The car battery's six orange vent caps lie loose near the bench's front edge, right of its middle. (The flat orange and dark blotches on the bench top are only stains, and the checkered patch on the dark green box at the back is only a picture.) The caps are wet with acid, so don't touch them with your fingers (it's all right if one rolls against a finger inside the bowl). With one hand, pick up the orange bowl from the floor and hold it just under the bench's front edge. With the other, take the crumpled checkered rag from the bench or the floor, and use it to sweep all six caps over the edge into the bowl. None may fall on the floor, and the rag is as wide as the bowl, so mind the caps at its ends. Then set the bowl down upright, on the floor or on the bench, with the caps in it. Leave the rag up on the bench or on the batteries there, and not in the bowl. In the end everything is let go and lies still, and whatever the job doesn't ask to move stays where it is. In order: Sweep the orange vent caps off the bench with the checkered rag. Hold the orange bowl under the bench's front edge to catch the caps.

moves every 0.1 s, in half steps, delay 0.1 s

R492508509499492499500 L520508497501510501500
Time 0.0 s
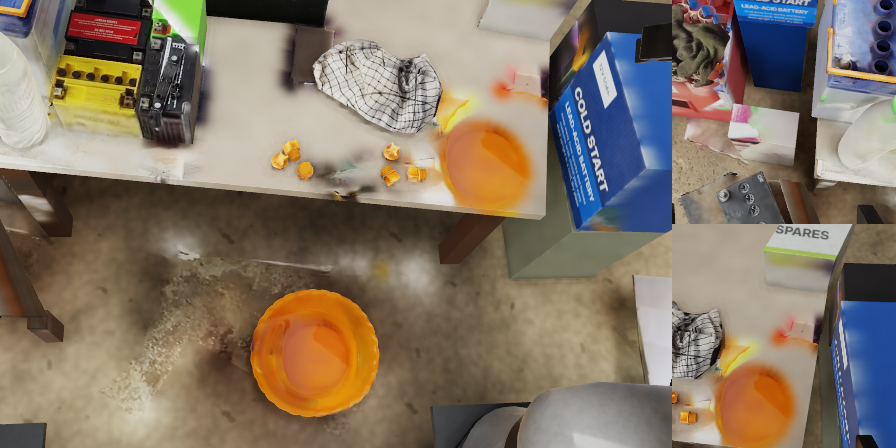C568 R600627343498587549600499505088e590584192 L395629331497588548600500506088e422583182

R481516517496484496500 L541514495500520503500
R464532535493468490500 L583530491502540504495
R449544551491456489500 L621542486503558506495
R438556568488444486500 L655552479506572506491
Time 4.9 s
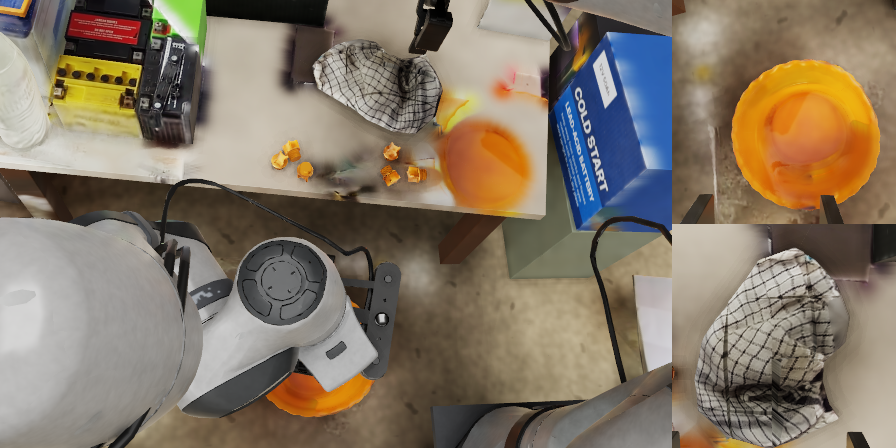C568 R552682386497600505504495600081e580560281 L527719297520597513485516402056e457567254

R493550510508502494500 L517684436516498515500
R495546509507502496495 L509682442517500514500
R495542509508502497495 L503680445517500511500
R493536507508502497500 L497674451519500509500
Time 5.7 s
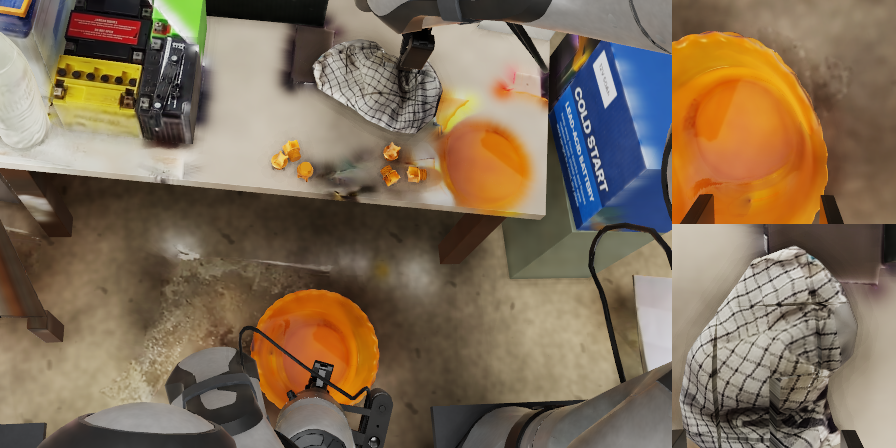C568 R550692386499600507505493600076e577562285 L529767276509596528479529407056e490606230

R496520507507500496500 L485598483511498503500
R497518506506502497500 L489566495507498501500
R497514506506502497500 L490540502
R499512507506502497500 L490524504
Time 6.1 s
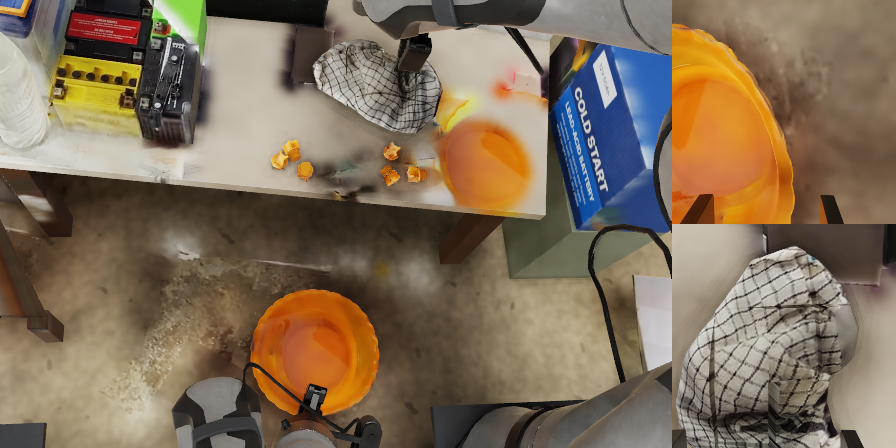C568 R550694387499600508504492600076e576563286 L529780273509594533477534409056e492620220

R499512507506500497500 L487516505499494501500
R499512507506500497500 L483516500499494501500
R499510504 L480516498497494503500
R500508503 L480516498497494503500
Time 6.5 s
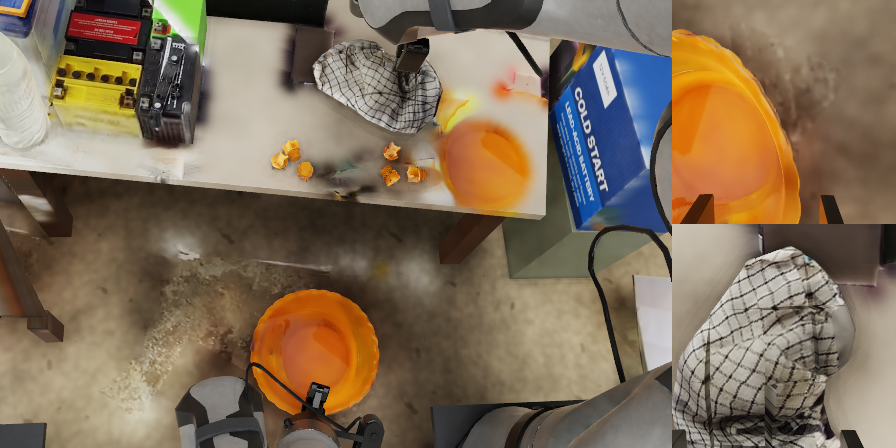C568 R550695387500600509504491599076e576563286 L530780274509594534478535409056e492622220

R503504503 L483514495
R506500503 L489510495
R504498501 L494506494
L498502496
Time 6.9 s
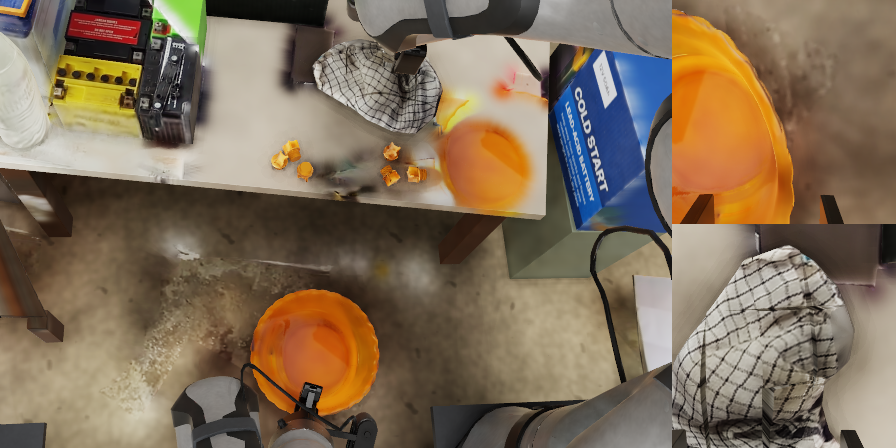C568 R550696387501599510504490599076e575563287 L527782274508594534480535409056e492623220

hold
L503498497
L503498497
hold
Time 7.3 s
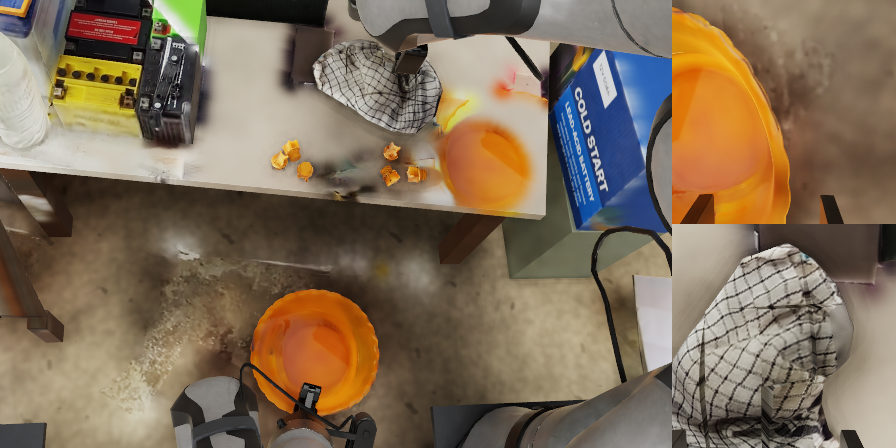C568 R550696387501599510504490599076e575563287 L527782274507594533480534408056e493623221

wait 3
R500514500 L502514507
R499530501501502501500 L505532515
R497554503 L506552522
R497574503499504501500 L508570530
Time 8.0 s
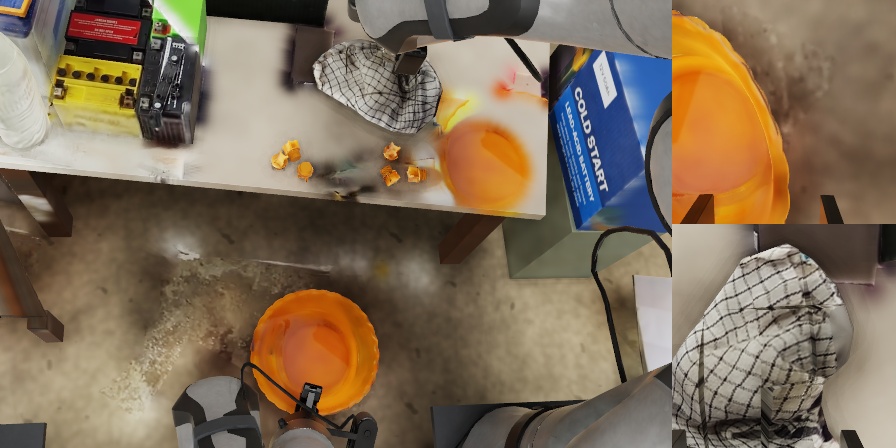C568 R550697388501599511504489599076e575564287 L528783274507594533481534408056e493625222

R496578504 L508578530
R494572506 L508582530
R494560506 L509576525
R495550509 L510568521
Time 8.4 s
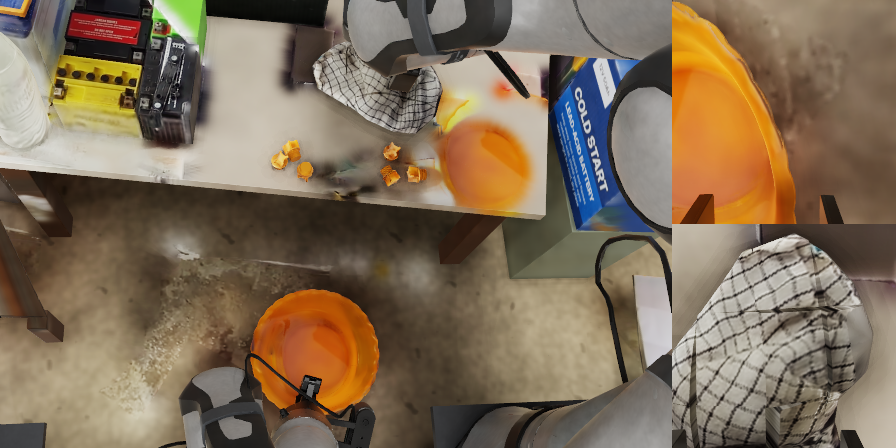C568 R550706387502599510505490599076e573567292 L528792278507594533481533408056e495632225

R495542509 L509548514
R495540509 L507532510
R493530510500502503460 L504518504501504499460
R495522509500502503460 L503512503501502499460
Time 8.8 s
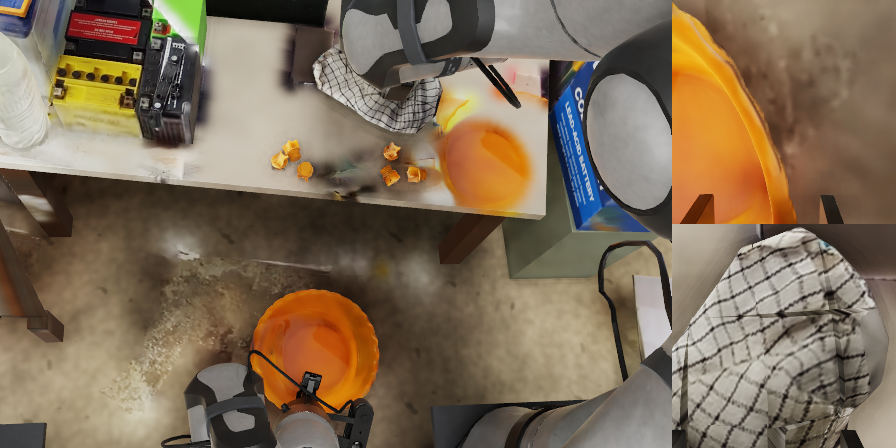C568 R550711387501599510506489599074e571569295 L529798280507594533480534408055e495638227

R497516509500502503460 L501508501501502499460
R500514508499502501460 L500508503501502499460
R500514508499502501460 L500508503503502500465
R499516507499502501460 L500506503501502499475
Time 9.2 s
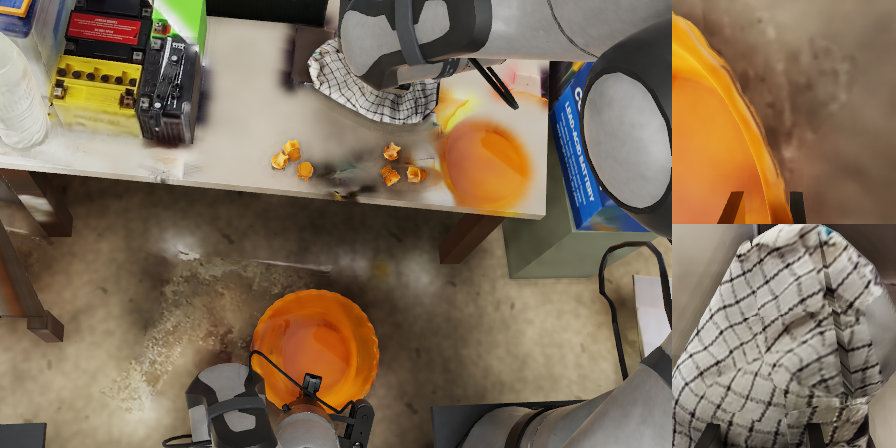C568 R550712387501599511506489599039e571569295 L529799280507594533480533408021e495639227

R500518506499502501466 L500502503501502499484
R500516506499500501468 L501500501501500499493
R500516506500500500468 L503502497500502500495
R500514506500498500468 L503502497500502500495
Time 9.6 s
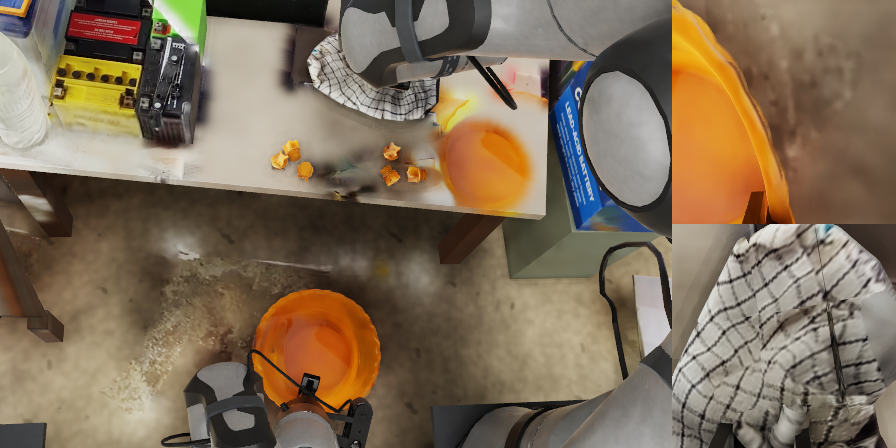C568 R550712387500599511507489599032e571569296 L529799280507594533480534408005e495640227

R499514504 L503502497500502500495
R499514504 L503502497
R500514506 L503502497
R500514506 L503502497
R500514506 L503502497
R499514504 L503502497
R500514506 L503502497
R500514506 L503502497
R500514506 L503502497
R499508504 L503478497
R500504506 L503456497
R499500504 L510428510500498500495
R499494504 L517402519
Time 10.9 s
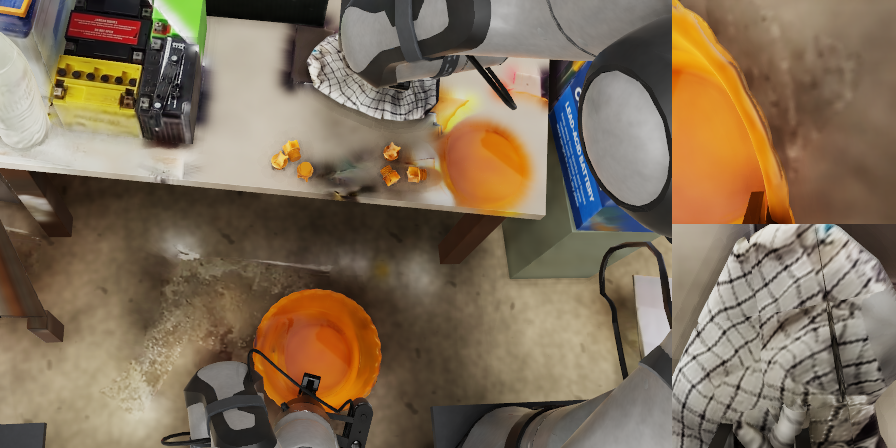C568 R550712387500599511507489599032e571569296 L529799281508594533480534408005e495640227

R500490506 L531382554500488503495
R502486504 L539374581499480504495
R506484503497496500490 L545374601499474507495
R511484503496496499490 L549380608496472507495
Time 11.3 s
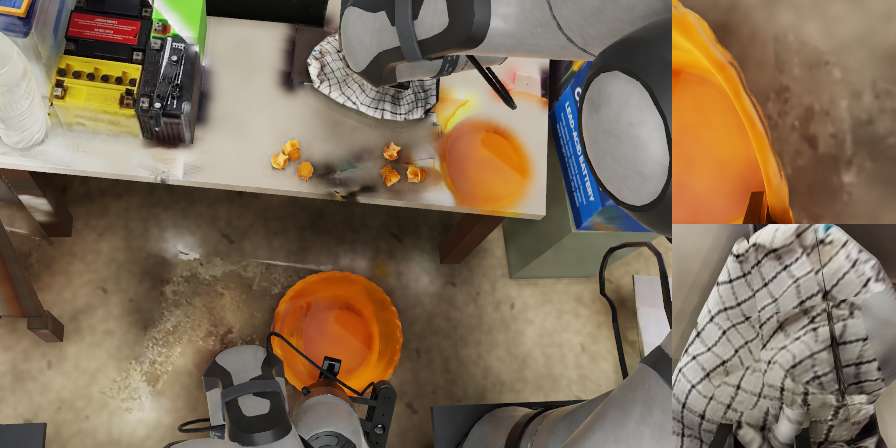C568 R550712388500599511507489599032e571569296 L538787288509593535484536408005e495631229

R520484500493494499490 L549384599494474506495
R524484495490492499490 L547390587493478504495
R528484494490490499490 L540392566493482504495
R528486491489490500490 L534392549493486504495
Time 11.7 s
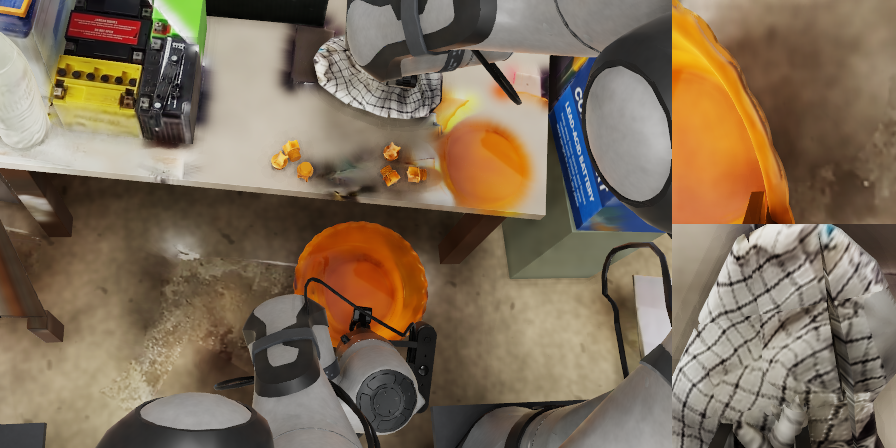C568 R551712388500600510505490599032e571569296 L546774303504593537493537407005e495622235

R527486489489490500490 L525388529493490504495
R525486485486492500490 L517384517493492504495
R522486485487492502490 L512382508493494504495
R522486485487492502490 L507378504493496504495
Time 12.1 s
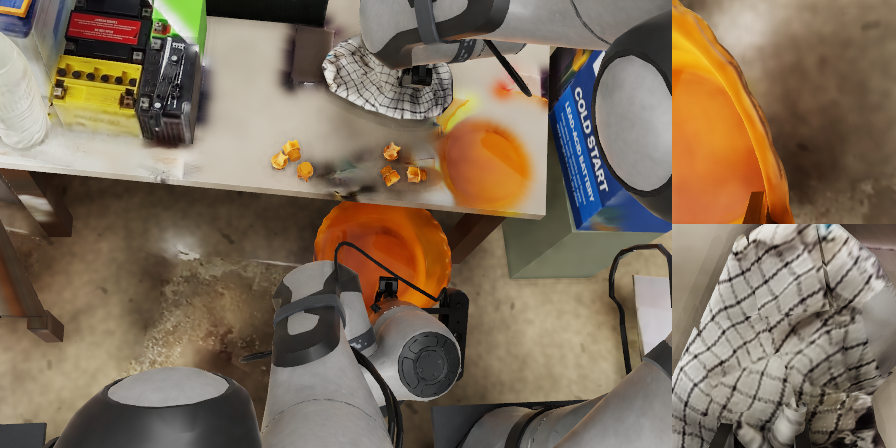C568 R556712388501600506500494600032e573569297 L554758311503593537498537407005e493614238

R518486487489492500490 L500390500493496504495
R515486487492494500490 L493404496494496506495
R508486488492496500490 L483432492494496506495
R505486489493498502490 L474456489494498506495
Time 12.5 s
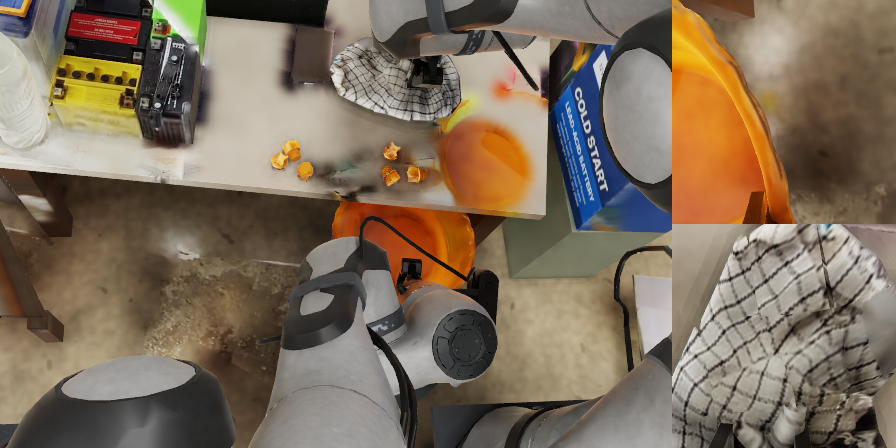C568 R559712387500600503497497600032e574569297 L559745313503593537498537407005e491606238

R503486489494498500490 L469472487493498504495
R501486490 L467480488493498504495
R501486490 L470480488494498503495
R501486490 L473478488494498503495
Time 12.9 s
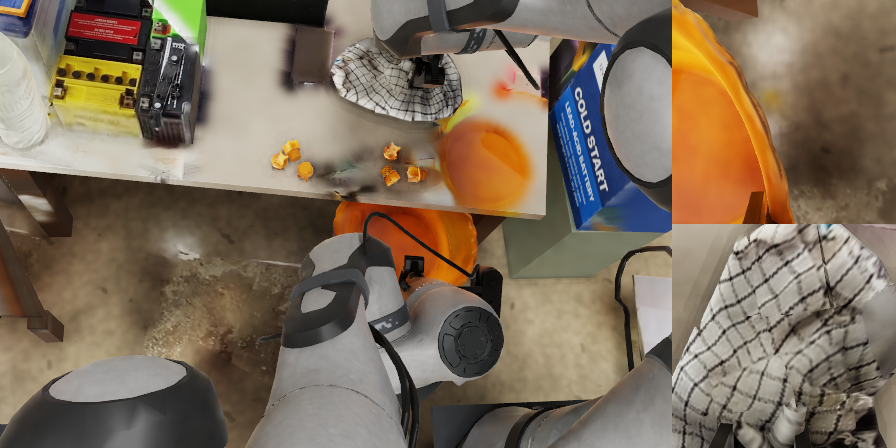C568 R559712387500600502497498600032e574569297 L559744313502593536498536407005e490604238

R501486490 L478476488494498503495
R501488493 L486478489
R500488494 L493484493
R500490497 L497492497
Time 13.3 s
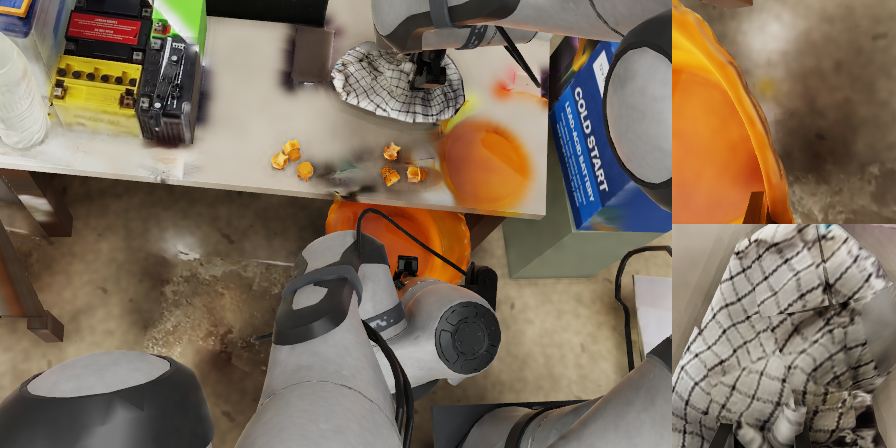C568 R559711386500600500497500600032e575569297 L556741312500594534498534406005e489601238

R499494499
L503506503
L504508504
L506506503
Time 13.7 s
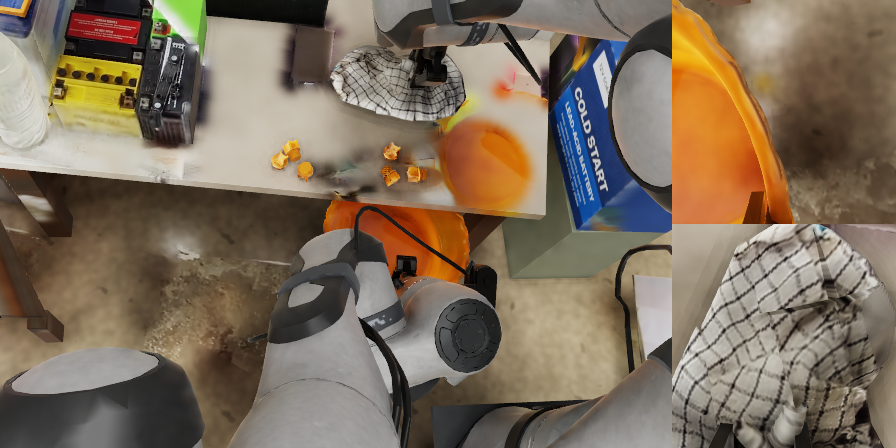C568 R559710386500600500496500600032e575569296 L555740311500594534498534406005e488599238

L507506504
L507506504
L506506506
L506506506
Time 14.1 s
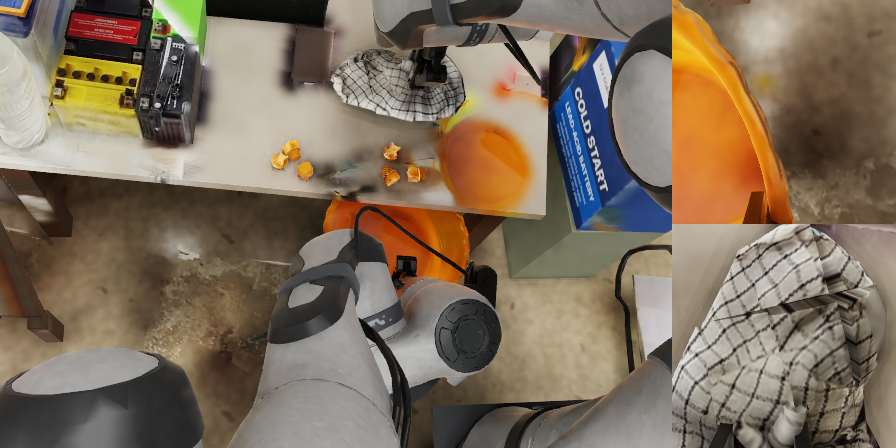C568 R559710386500600500496500600032e575569296 L555740311500594533498533406005e488599238

L506506506
L507504504
L507502504
L506502503
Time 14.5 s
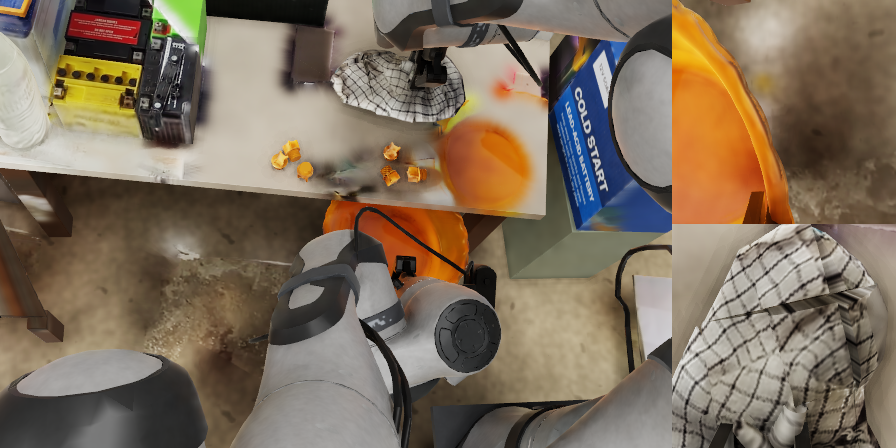C568 R559710386500600500496500600032e575569296 L555741312500594534498534406005e488600238

hold
hold
hold
hold
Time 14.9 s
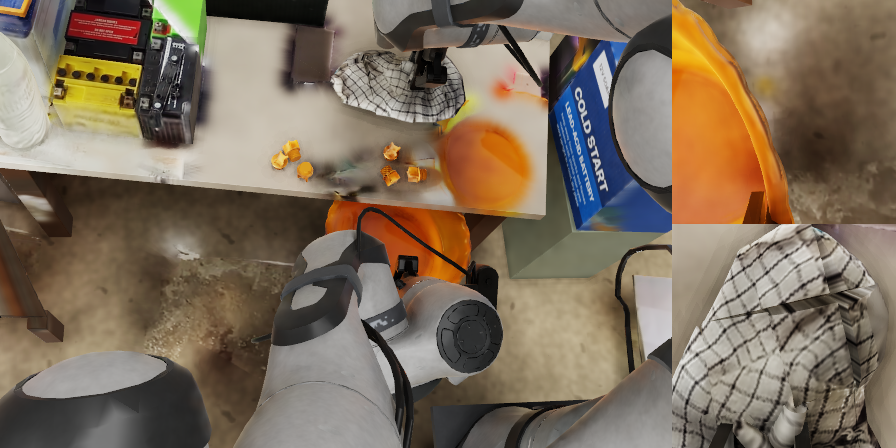C568 R559710386500600500496500600032e575568296 L556741312500594534498534406005e488601238

hold
hold
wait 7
R501500479
R499500458
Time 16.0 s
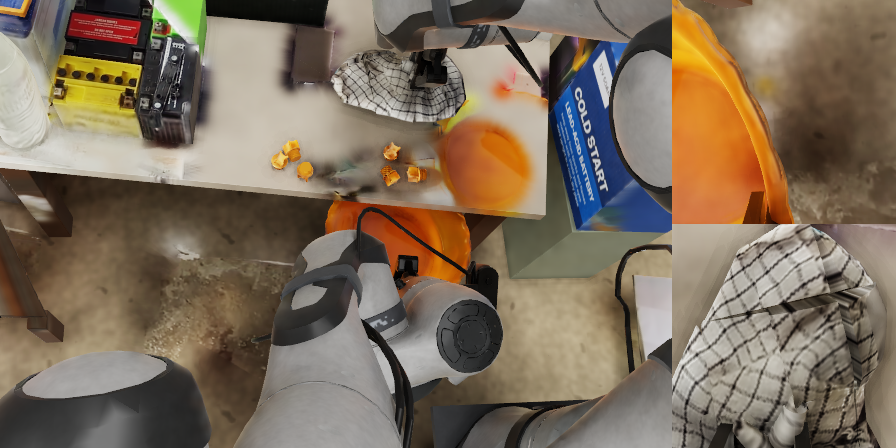C568 R559710386500600500496500600032e575568296 L556741312500594534498534406005e488601238

R497500434
R495500418
R494498411
R494496408
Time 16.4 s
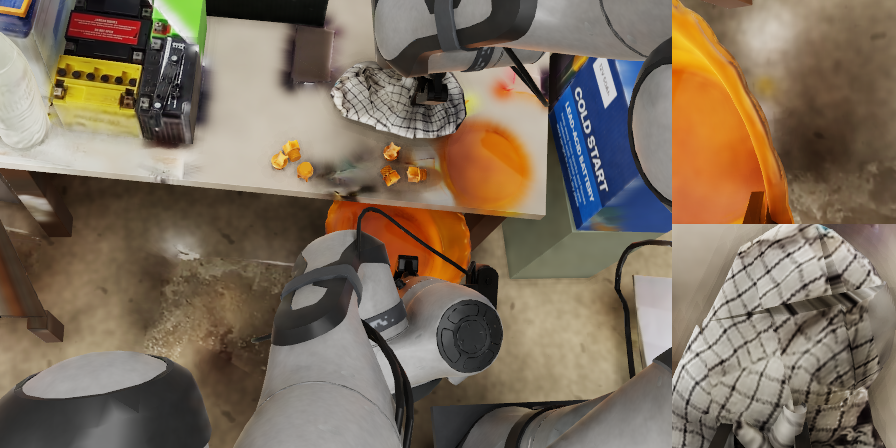C568 R559711378500600500496500600032e576566292 L556741312500594534498534406005e488601238

R494494408
R494494408
R494496408
R494496408
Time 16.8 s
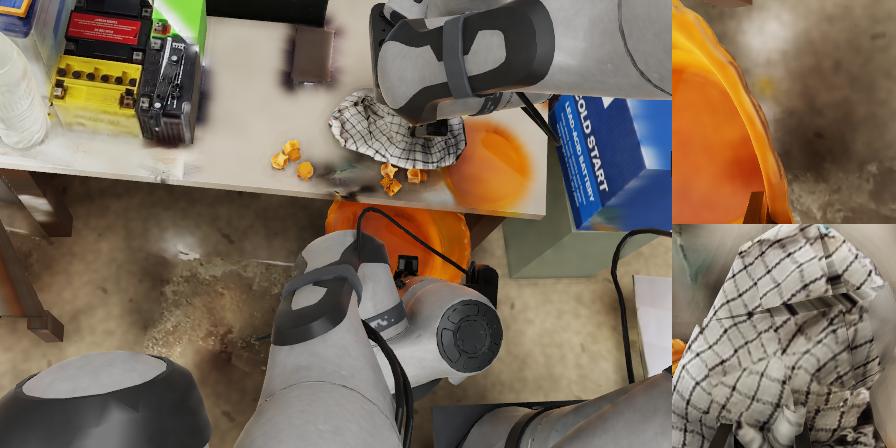C568 R559711366501600500496500600032e579562285 L556741312500594534498534406005e488601238

R494496408
R494498408
R494496417
R494496422
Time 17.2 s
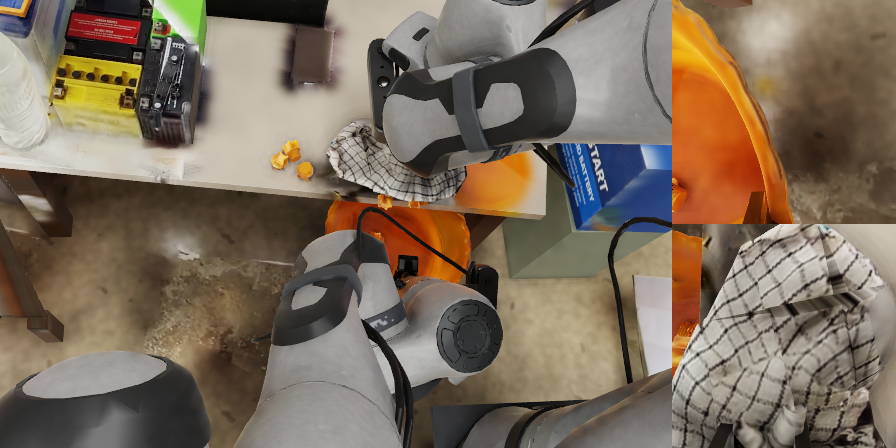C568 R558711353501600500496500600032e581559278 L556741312500594534498534406005e488601238

R496496446
R496496469
R495496487
R497496497
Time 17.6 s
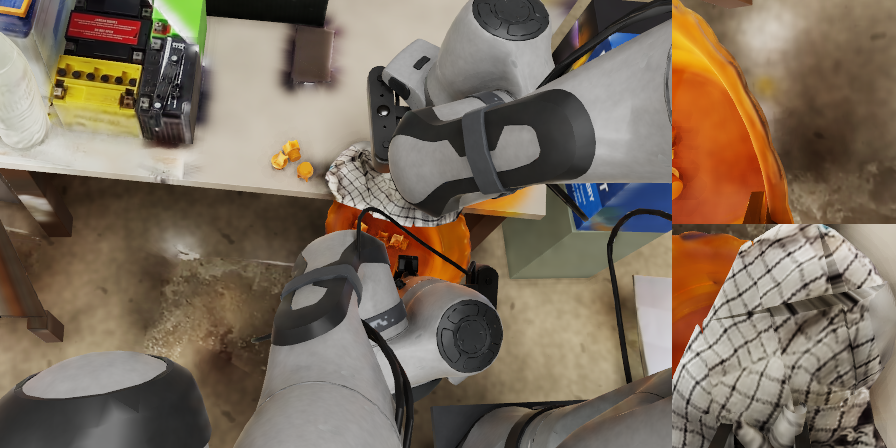C568 R558711345500600500496500600032e583558273 L556741312500594534498534406005e488601238

R496496502
R496496502
R496498502
R496498502
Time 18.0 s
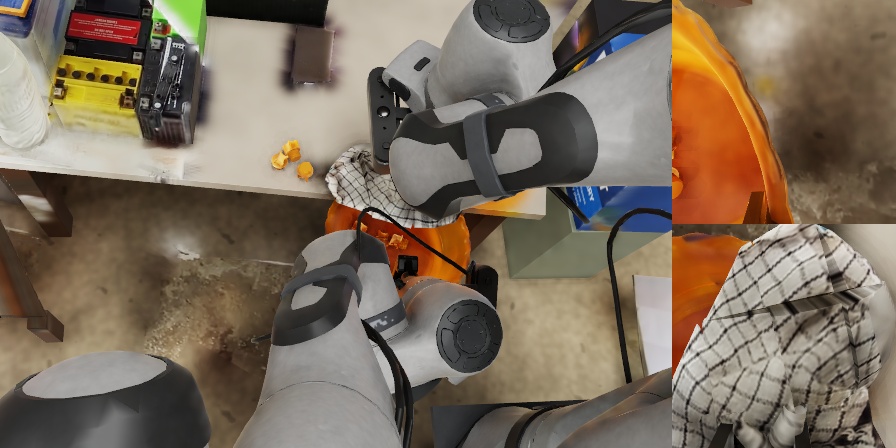C568 R558711345500600500496500600032e583558273 L556741312500594534498534406005e488601238

hold
hold
R503498503
R503500503
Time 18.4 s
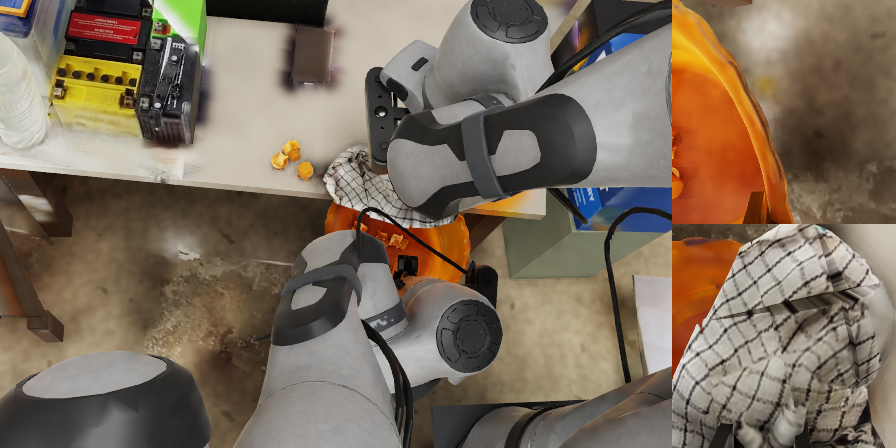C568 R557711345500600500496500600032e583558273 L556741312500594534498534406005e488601238

hold
hold
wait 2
R502500524
R503498547
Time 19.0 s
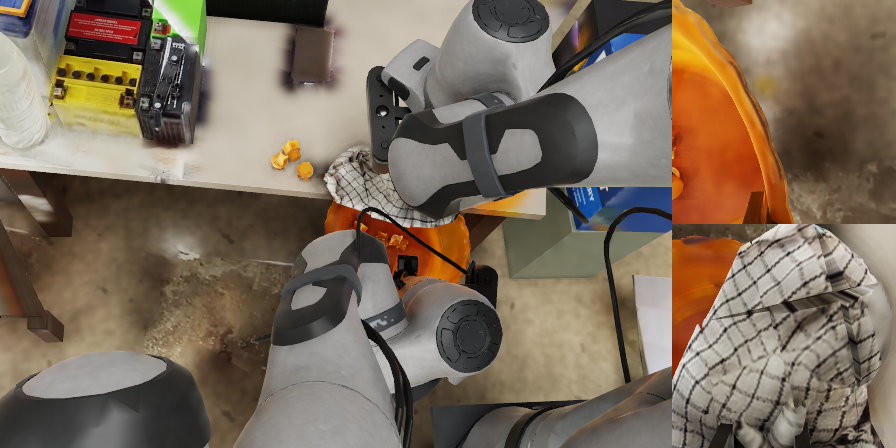C568 R557710345500600501497499600032e583558273 L556741312500594534498534406005e488601238

R503500581
R507504606
R504510620 L477498501
R502516626494498500490 L456498502
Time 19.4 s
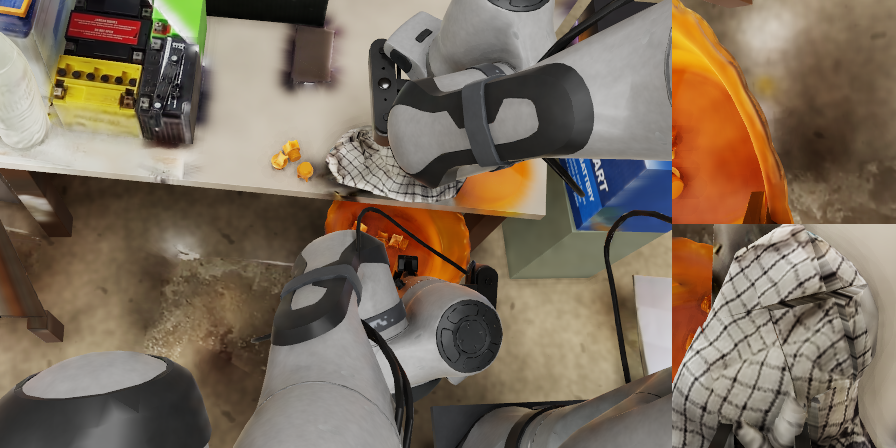C568 R558708353500600503497497600032e583558275 L556741312500594534498534406005e488601238

R486520616494498500490 L426498502
R469522605493498502490 L407498502
R438522582493500502490 L395496500
R415522566493500502490 L391492498
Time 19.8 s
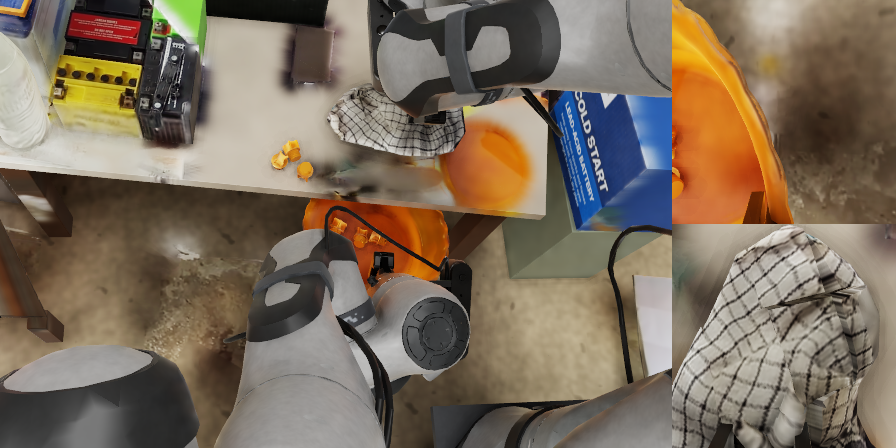C568 R557707372501600503497497600032e578562286 L546742313500594535500535406005e487598238

R389522546493500502490 L392490497
R372520536493500502490 L394490498
R363520527493502502490 L395490500
R362520526494502503490 L397490501
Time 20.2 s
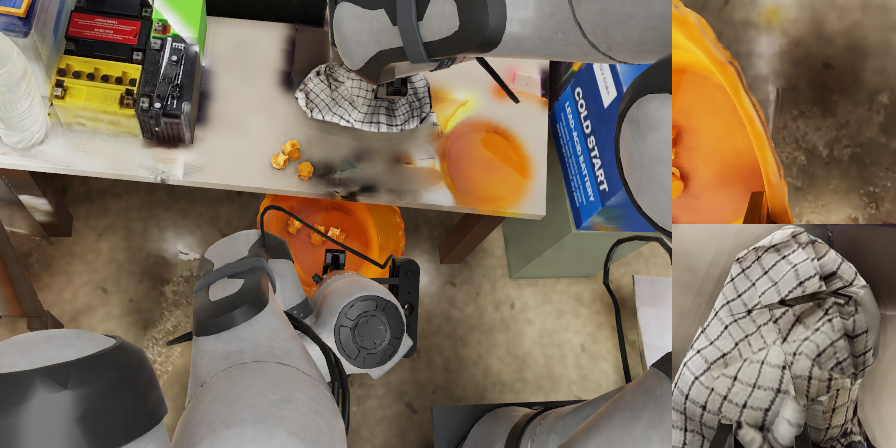C568 R543707380501600503495497600032e572567292 L530742314500594535500535406005e484592239

R370522523494502503490 L417490501
R377524521493502502490 L435490499497506500495
R404524499493504502490 L466490498496506499495
R426524479494504500490 L489492497496506499495
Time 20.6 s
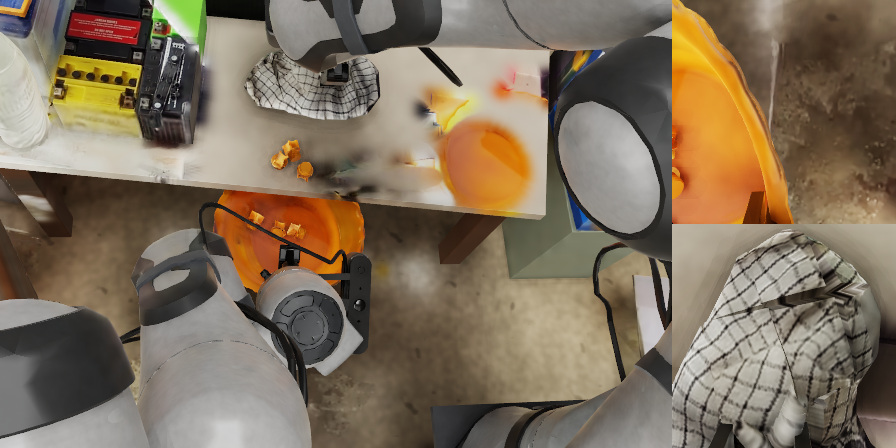C568 R527707383500600503495497600032e567570295 L517742314499593536501536407005e481589241

R456524453494502500490 L503494500
R474520434494502500490 L510494501
R487518421 L510496504
R494514411 L509496505
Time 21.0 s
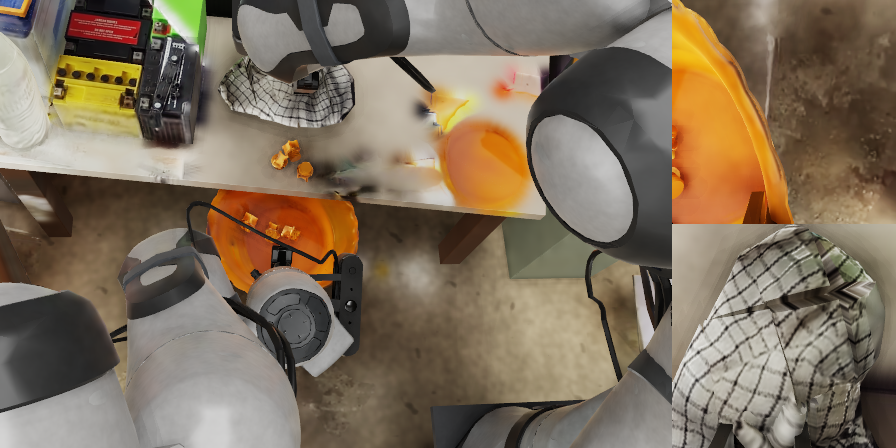C568 R518709378501600501496499600032e563571295 L514741313500594534500534406005e480587243

R496508408 L506498506
R496504405 L504500504
R498502404 L504502501
R499504402 L503504500
